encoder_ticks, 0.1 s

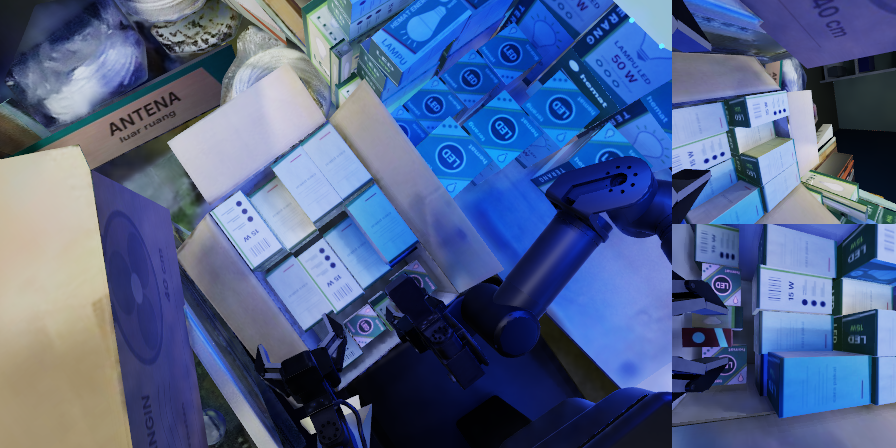R joints -60 -19 109 -119 -113 -16 -88, 274 51 101, 42 4 -91, 9 -100 0, 45. L joints 21 13 11 -159 23 80 5, 358 236 224, 79 -10 -60, -14 -99 -3, 107. Camera 386 133 1175, 8 -5 -100, -55 -83 0
1362,1829,3292,699,761,1864,1046,45,2289,2197,2171,236,2312,2958,2102,107

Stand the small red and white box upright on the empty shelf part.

1394,1837,3315,760,779,1858,1095,39,2289,2197,2171,236,2312,2958,2102,107
